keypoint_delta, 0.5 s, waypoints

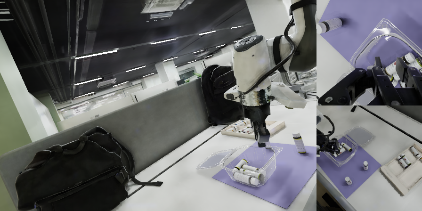R 273 275 535, 2 94 35, -37 33 -87, 29. Camera 388, -2 6 100, 93 37 0

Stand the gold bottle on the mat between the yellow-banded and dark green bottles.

R468526490500504490460485531
